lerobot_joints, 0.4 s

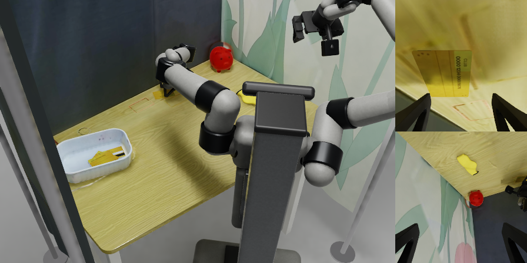R joints -24 127 58 -115 58 -73 -86, 309 -92 440, 47 17 -87, -34 94 1, 89. L joints -79 42 -82 -60 -3 38 -79, 530 416 33, -16 30 -94, -89 -45 0, 65. Torso joints 429. Base. Camera -797 81 1031, 73 11 -67, 15 -99 0
{"right_j1.pos": -23.8, "right_j2.pos": 126.9, "right_j3.pos": 57.7, "right_j4.pos": -115.4, "right_j5.pos": 58.2, "right_j6.pos": -73.2, "right_j7.pos": -86.0, "right_grip.pos": 99, "left_j1.pos": -79.4, "left_j2.pos": 41.9, "left_j3.pos": -81.6, "left_j4.pos": -60.5, "left_j5.pos": -2.7, "left_j6.pos": 38.4, "left_j7.pos": -79.3, "left_grip.pos": 72, "t1.pos": 429.5, "forward.pos": 0.0, "left.pos": 0.0, "turn_left.pos": 0.0}

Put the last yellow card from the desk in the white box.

{"right_j1.pos": -23.8, "right_j2.pos": 126.9, "right_j3.pos": 57.7, "right_j4.pos": -115.4, "right_j5.pos": 58.2, "right_j6.pos": -73.2, "right_j7.pos": -86.0, "right_grip.pos": 99, "left_j1.pos": -78.9, "left_j2.pos": 41.8, "left_j3.pos": -81.5, "left_j4.pos": -60.4, "left_j5.pos": -2.7, "left_j6.pos": 38.4, "left_j7.pos": -78.8, "left_grip.pos": 73, "t1.pos": 429.5, "forward.pos": 0.0, "left.pos": 0.0, "turn_left.pos": 0.0}
